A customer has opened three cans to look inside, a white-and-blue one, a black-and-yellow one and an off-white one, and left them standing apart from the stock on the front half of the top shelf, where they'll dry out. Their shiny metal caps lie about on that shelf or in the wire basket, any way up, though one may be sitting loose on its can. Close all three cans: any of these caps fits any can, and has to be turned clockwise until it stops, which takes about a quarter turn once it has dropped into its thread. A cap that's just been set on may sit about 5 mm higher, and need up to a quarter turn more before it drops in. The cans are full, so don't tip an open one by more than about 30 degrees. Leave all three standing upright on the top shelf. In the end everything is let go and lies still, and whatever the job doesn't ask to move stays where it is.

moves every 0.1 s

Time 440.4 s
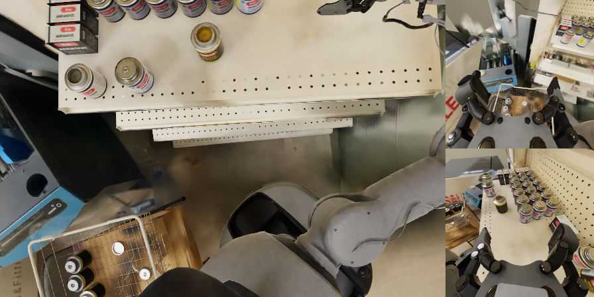C583 R526634335407527524524496597121e604659258 L357630158459525588590497543121e418682082

R496503496500499498460 L501514503499501500460
R492505491500498495460 L502527505497502500460
R491506489500498495460 L504537507496502499460
R492505491500498496477 L505538506496502500478
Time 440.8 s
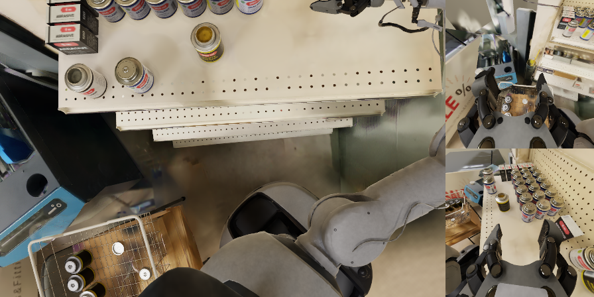C583 R523636332408531522522495598075e604659258 L358640159461528588591498541074e422686082

R493505492500499496489 L506539506497503500490e522512492
R496503495500499497500 L504524504e517503490
R494504492500499496500 L505526501496501499500
R491506490500498495500 L507530502496502500500
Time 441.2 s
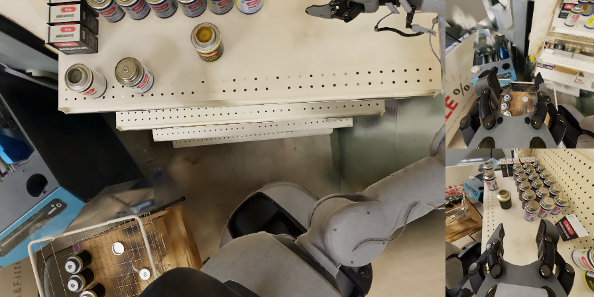C583 R521638329409536521520494598068e604659258 L360651161464531588592500538069e429690080

R489508487500497494500 L508538502496502499500
R493505492500498496500 L505525502497501499500e516503493
R493505492500498496500 L507524501497502499500e517500491
R491506490500498495500 L509531499495502500500
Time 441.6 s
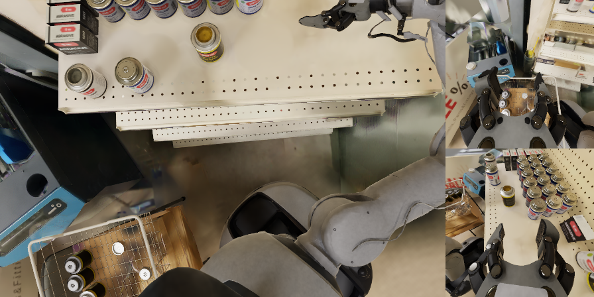C583 R518640325411542519517492598068e604659258 L363662161466536587593501536069e435693078

R489508487500498494500 L510538499495502499500
R492505491500498496500 L507524501497502499500
R493505491500498496500 L508524499497502499500e516500494
R491506490500498495500e501492499 L510530498496502499500e521501493
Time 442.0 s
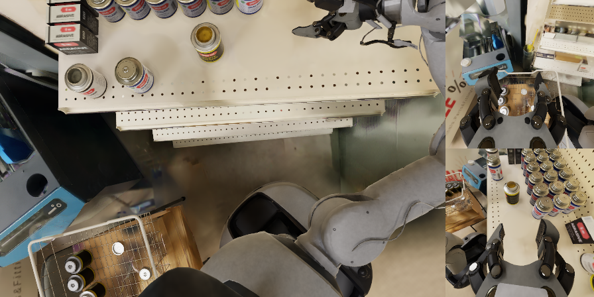C583 R515642321413547516514491599068e603658258 L366673161469540586594502533069e441695078

R489508487500497494500e501491499 L513539497495502498500
R493507492500498495500 L509524499497502499500
R494507492500498495500 L509523498497502499500
R491507490500498495500 L511529497496503499500
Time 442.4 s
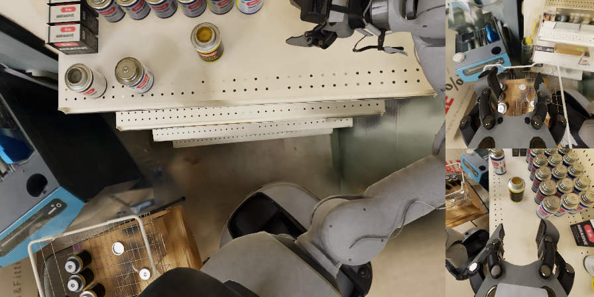C583 R513645318416553514511490599068e603656258 L370685160472545585595503530069e448697077

R489508487500497494500 L514537496495503498500e521501497
R493505491500498496500 L509523497497501499500e515498496
R493505491500498496500e501493499 L510523496497502499500
R492507490500498495500e500491499 L513529495496503499500
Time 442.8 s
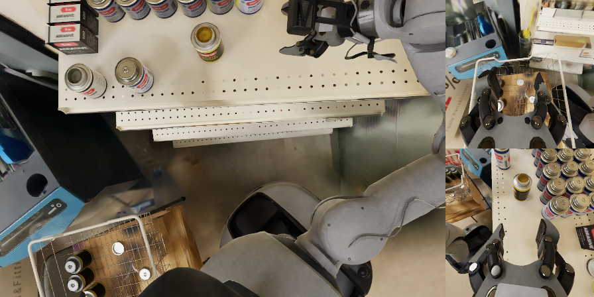C583 R510647314420558512507489599068e603655259 L374695158475550583596503527069e454697077

R490510488500497494500 L515536494495503498500
R493507492500498496500 L510522496497502499500
R493506491500498496500 L511521495497503498500
R492507490500498495500 L514527491496504498500e514495496
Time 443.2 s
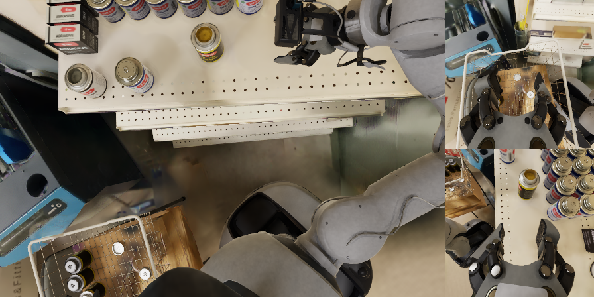C583 R507650310423563510504489599068e602654260 L379706156479554581597503522069e460698078

R489508487500497494500 L516534489495504498500e518495496
R492505491501498496500e499492501 L510523492496502498500
R492505491501497496500e499491500 L511520490497503498500
R493509490500498494500 L514524484496505498500
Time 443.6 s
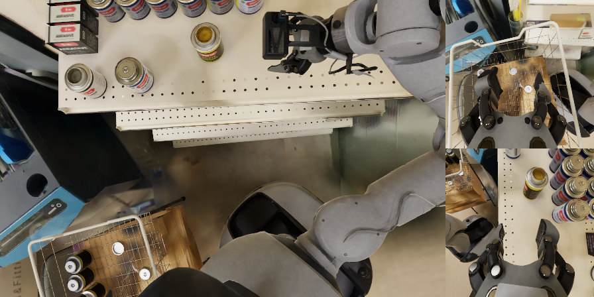C583 R504652306427568508500488599068e601652261 L383715153484558580598503518069e464695075

R491511488499497493500 L517530480495505497500e504437461
R493506492500498496500 L514524484494504496500
R492505492500498497500 L515523481495505495500
R491507489500497495500e496495505 L515521479497507496500
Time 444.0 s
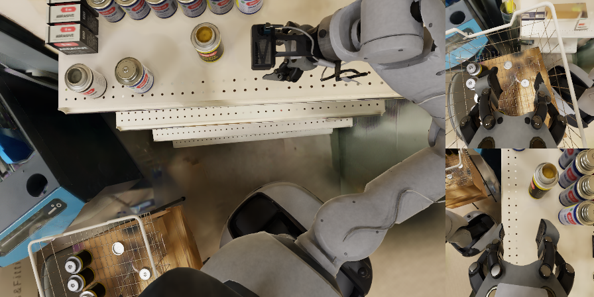C583 R501655303431572506497488599068e599652264 L389723147492562578599500511069e464676065

R490509486500496494500e494495507 L518528471494508495500
R494507491500498496500 L512518480496505497500
R493507492500498496500 L507523488497502498500
R491507490500498495500 L506530493499502498500e489497500
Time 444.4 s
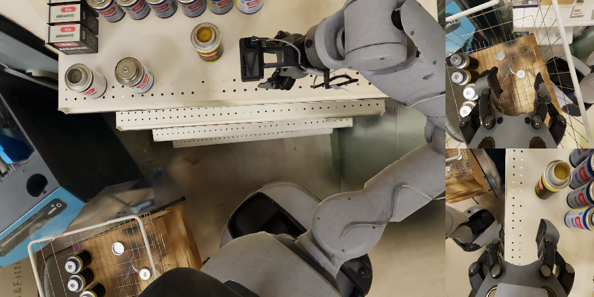C583 R499658299436577505494488599068e597651266 L393732140499565576600497505069e461665061

R488509486500496494500 L507537494499503498500e485498500
R492505491501497496500 L505524495498502498500
R494507492500498496500 L503524499
R493509490500498495500 L500530503e481499501
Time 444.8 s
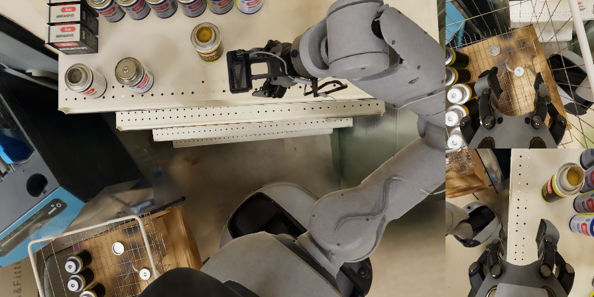C583 R496659295440580504490488599068e595650269 L394743139500566575600496503069e456665062

R491511488500497494500 L502535503e475496502
R494510491499498495500e501478496 L505525500
R495509493499499495500e504469489 L504521499
R497507495500499495500 L501519502e483498503
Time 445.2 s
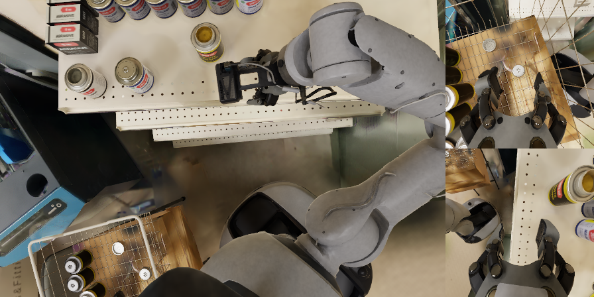C583 R493662292445583502486489598068e594643268 L394753139501566575600495503069e449665062

R497506494500499496500 L501519502e481496503
R497505495500499497500e502472487 L503516500
R497503496e502469484 L502513499
R501504499501500497500 L500509501
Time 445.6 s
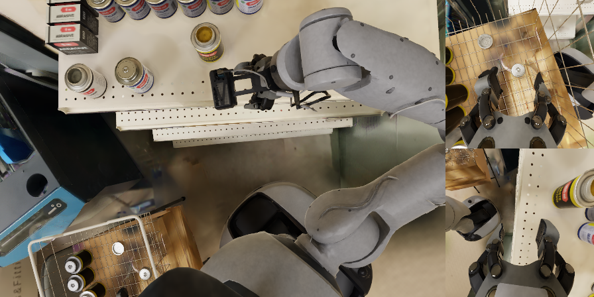C583 R492663290447585501484489598068e595633264 L395759140501566575600495503069e444664063

R500504498 L500508501e490497502
R499503497500499498500e498480490 L500507501e489496502
R499502497e498476487 L502507500
R501503499 L502506499
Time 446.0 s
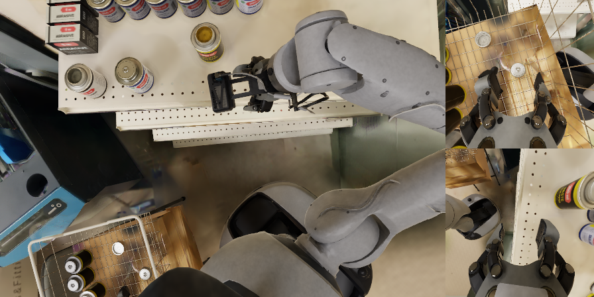C583 R491664289448586501483489598068e594627261 L395761140501566575600495503069e441664064

R500503498 L500505500
R499502498500500499500e497487494 L500504500
Re497488494 L500502501
Le495497501
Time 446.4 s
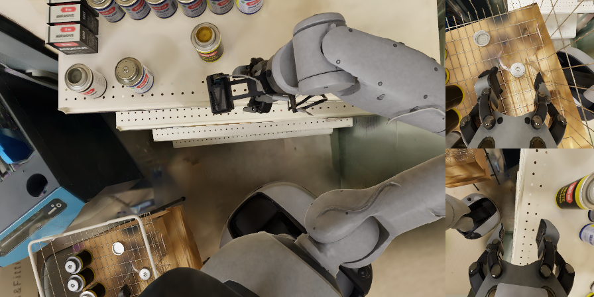C583 R491664289449586501483489598068e594624259 L395763140501566575600495503069e441665064

hold
hold
hold
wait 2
L500505506
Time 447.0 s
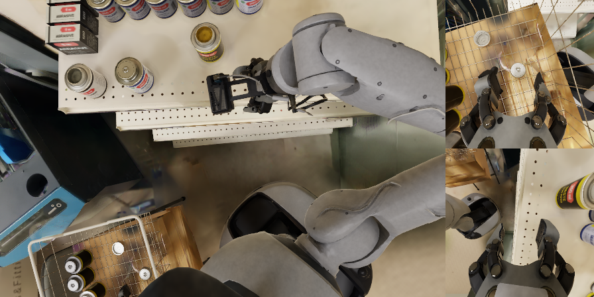C583 R491665288449586501483489598068e594623259 L395763140501566575600495503069e440664064

L500509511
L500514515
L499516514
L500515512
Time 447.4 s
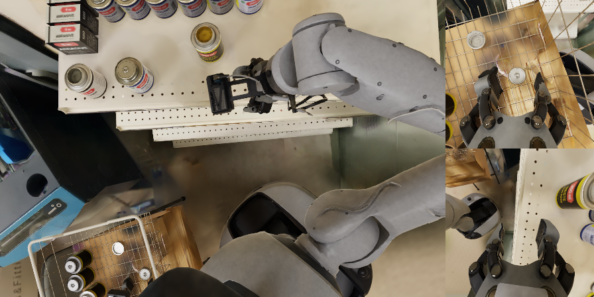C583 R491665288449586501483489598068e594623259 L395768145502566575600495503069e436668066

L499507507
L499507503
L498509501
L499509501
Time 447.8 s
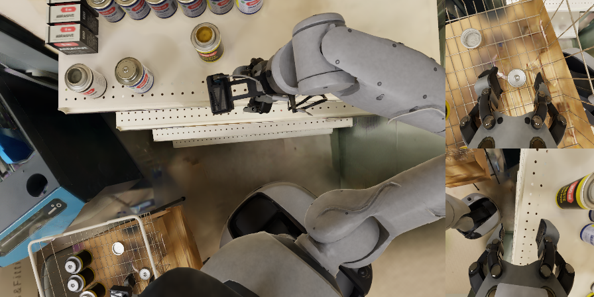C583 R491665288449586501483489598068e594623259 L395772146502566575600494502069e435671067

L498507501
L499506501
L499506501
L499505501
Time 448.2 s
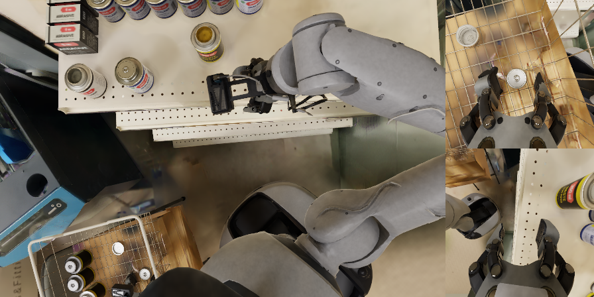C583 R491665288449586501483489598068e594623259 L395774147502566575600494502069e435673068

L499505501
L499504501
L499502501
hold
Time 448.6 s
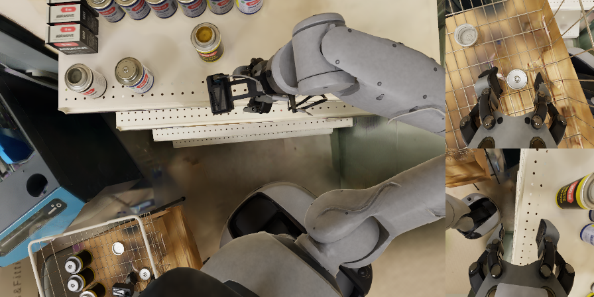C583 R491665288449586501483489598068e594623259 L395775147502566575600495502069e435674068

hold
hold
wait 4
L499501499500500500460
L499501499500500500460
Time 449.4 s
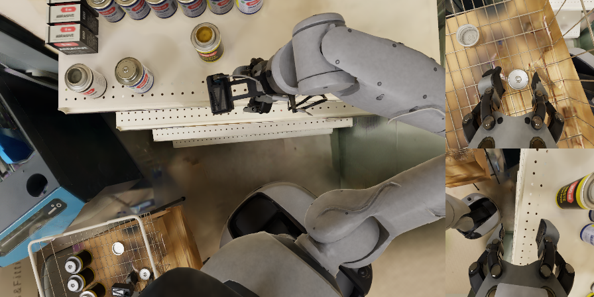C583 R491665288449586501483489598068e594623259 L395775147501566575600495503057e435674068

L501501499500500500460
L502501499500500500460
L502501499500500500460
L502501499500500500460
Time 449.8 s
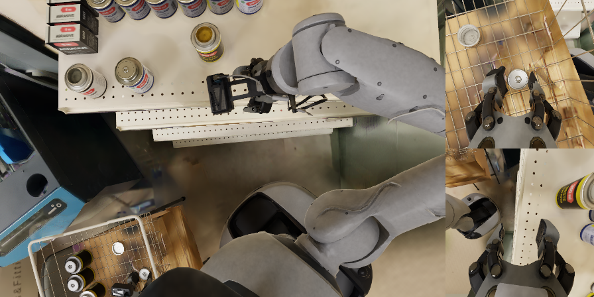C583 R491665288449586501483489598068e594623259 L394775147501565576600495503043e435673068

L501487498
L501473497
L497453498
L497443497
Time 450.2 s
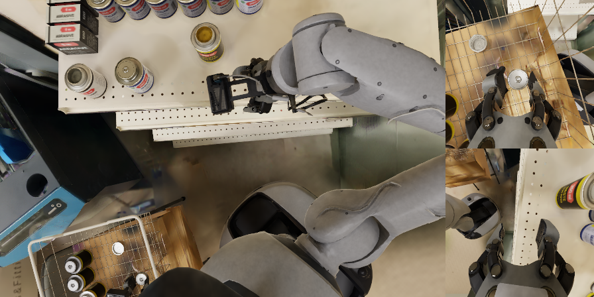C583 R491665288449586501483489598068e594623259 L395766146501566575600495503043e436667066

L496438497
L496438496
L494439505e533491492
L493441514e526498495
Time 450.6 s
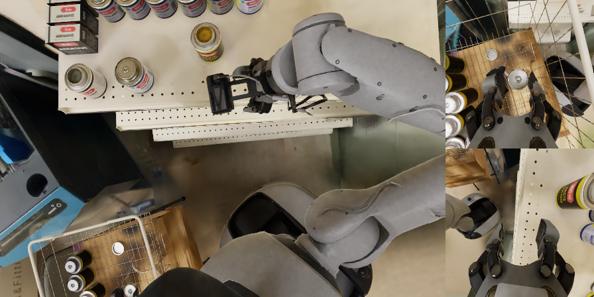C583 R491665288449586501483489598068e594623259 L395743145502567574600493503043e448658061

L492455527502500503490
L493471533501500503490
L496481535
L497487525e492512503
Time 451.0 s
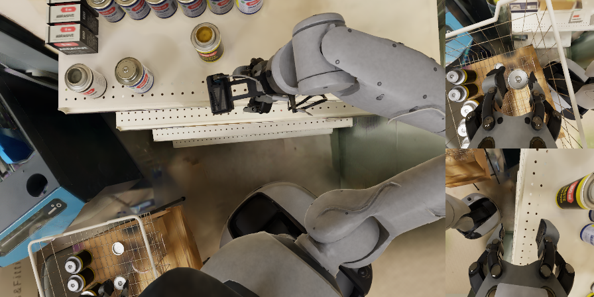C583 R491665288449586501483489598068e594623259 L392730157500567574600496504043e446657062

L497486525e492515503
L496482532
L497479538
L498485526
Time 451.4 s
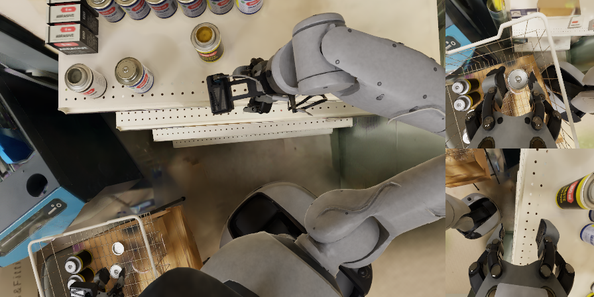C583 R491665288449586501483489598068e594623259 L391724168500566575600495504043e439660064

L497480533e477503508
L495472545e465500514
L498464555502503501490
L499464553501503501490
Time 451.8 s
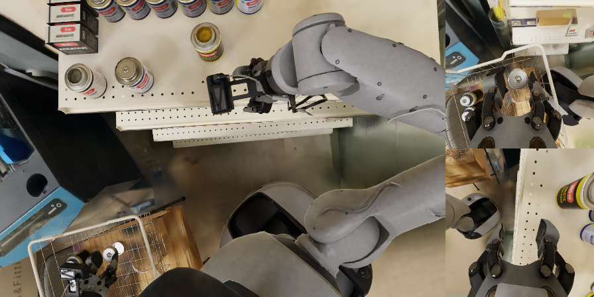C583 R491665288449586501483489598068e594623259 L389716182501566575600495504043e428659068

L499463553
L500462553
L500462552500502501490
L500461551499501501490
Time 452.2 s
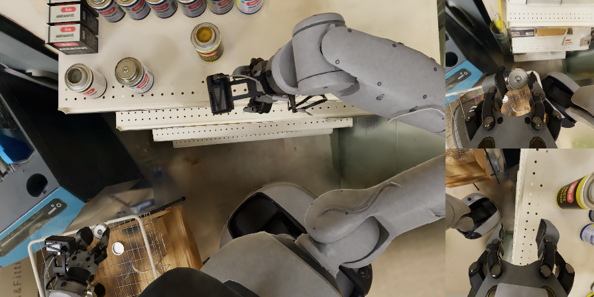C583 R491665288449586501483489598068e594623259 L389701205502567574600494503043e408650082

L500460551
L501460551499501502490
L502461550
L503460551500500501490
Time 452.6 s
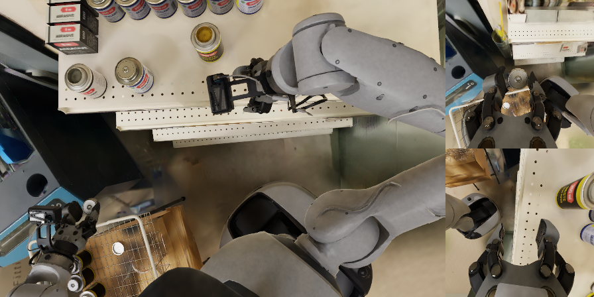C583 R491665288449586501483489598068e594623259 L389687224501569572600495504043e397638100

L504460551500499501490
L504459551499499502490
L506459551
L506460551500499501490
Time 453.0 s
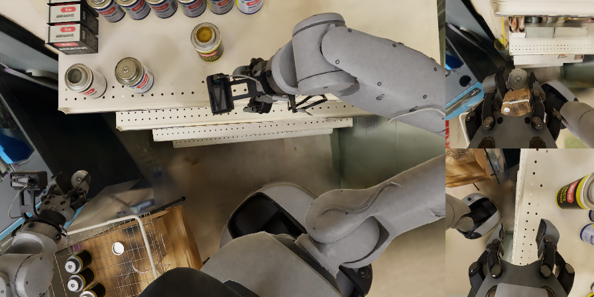C583 R491665288449586501483489598068e594623259 L389673243499571571600496505043e393627120

L507461551e509466551
L508461552500499501490e514466551
L507462552500498502490
L509464552500498502490
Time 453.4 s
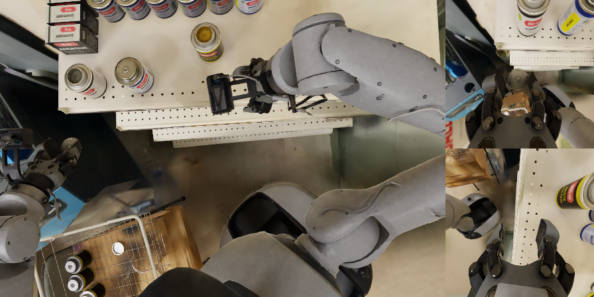C583 R491665288449586501483489598068e594623259 L391659263497572570600497508043e397616140

L510471546
L510478539501499500490
L509483533501498500490e520488533
L508487525e518488523
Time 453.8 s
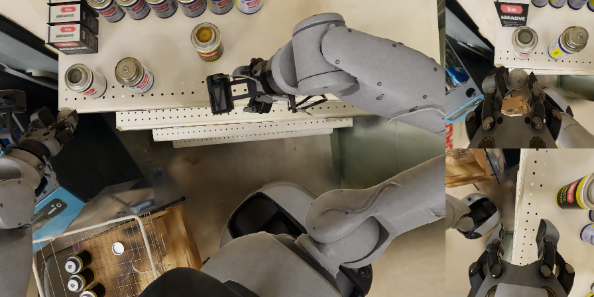C583 R491665288449586501483489598068e594623259 L394652278495571570599497510043e403613155

L505490521
L503491520
L506493519501499500490
L507494516
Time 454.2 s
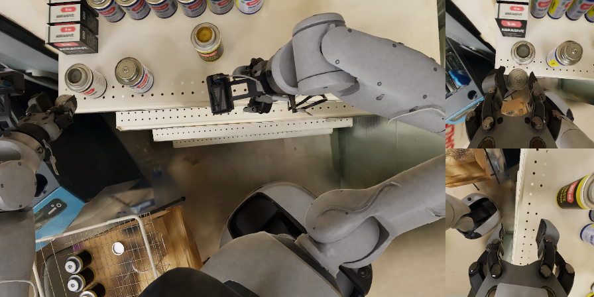C583 R491665288449586501483489598068e594623259 L395649285493571570599498511043e407611162

L506495513
L505496511
L505496509e509496508
L505496508e509495506
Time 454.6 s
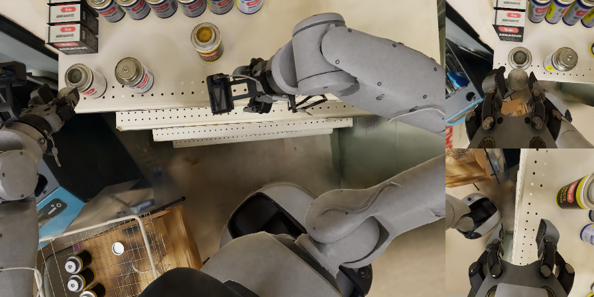C583 R491665288449586501483489598068e594623259 L396649288494571570599497511043e410611166

L502495507
L502495507
L504496507
L503498505
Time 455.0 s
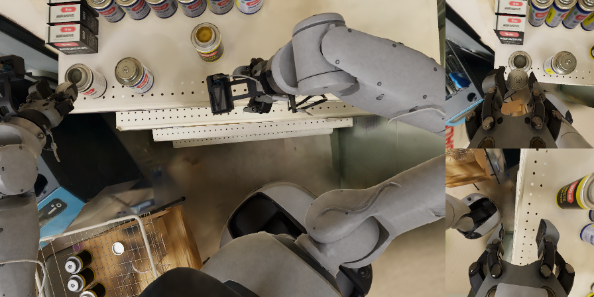C583 R491665288449586501483489598068e594623259 L396647291493571570599498512043e412611168

L503499503
L503499502
L503499502
L503498502
L502498501
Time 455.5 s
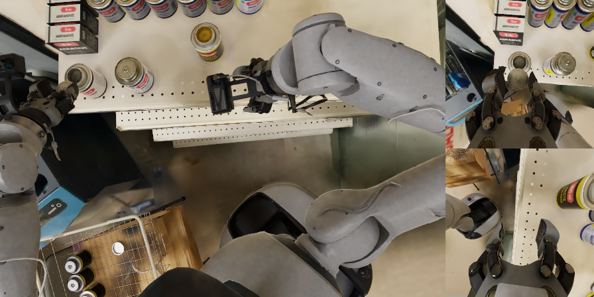C583 R491665288449586501483489598068e594623259 L397647291493571570599498512043e412611169

L502499501
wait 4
L500501505
L499502511
L499504516
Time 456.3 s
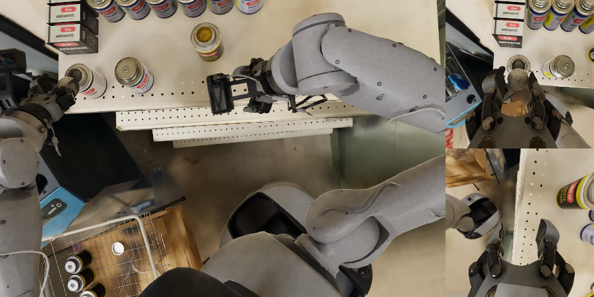C583 R491665288449586501483489598068e594623259 L397647293494570571599498511043e413612171

L499505517
L499504514
L498505511
L498506508
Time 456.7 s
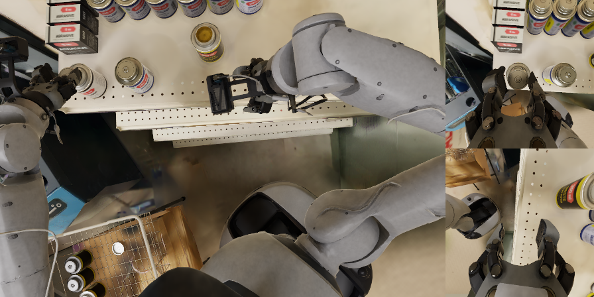C583 R491665288449586501483489598068e594623259 L396649299494570571599498511043e416616178

L499507506
L499506505
L498505504
L498504502
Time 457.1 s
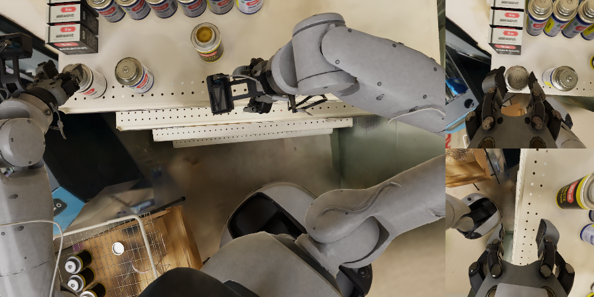C583 R491665288449586501483489598068e594623259 L397651302494570571599497511043e417618180

L497505500
L497506500
L498507500
L497505499
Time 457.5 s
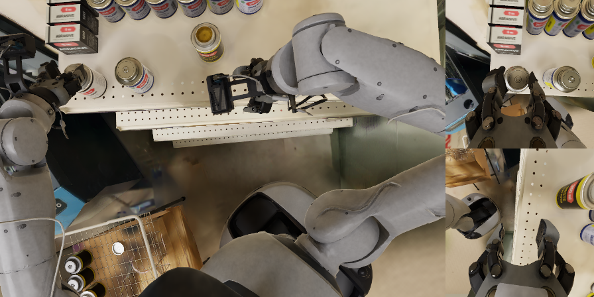C583 R491665288449586501483489598068e594623259 L397652302494570571599497511043e417619181

L497503499
L497502499
L498502499
L498502499
L498502499
